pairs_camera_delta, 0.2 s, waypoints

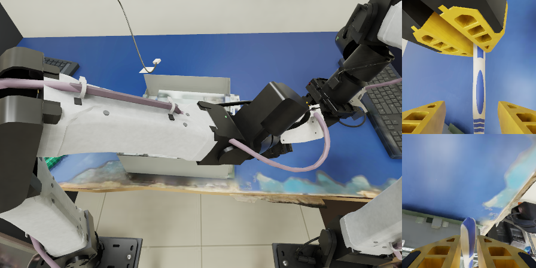R 242 -27 528, -31 62 72, 23 79 -57, 12. L 175 -16 515, 57 -15 81, 25 97 1, 44. Camera 551, -1 -61 -79

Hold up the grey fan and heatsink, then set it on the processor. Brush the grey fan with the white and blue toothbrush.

R: rotation rx=+0.1 ry=+0.0 rz=+0.0 grip=-12 | L: position x=-1 y=+6 z=+5 rotation rx=-1.0 ry=+0.9 rz=+2.0 grip=+1
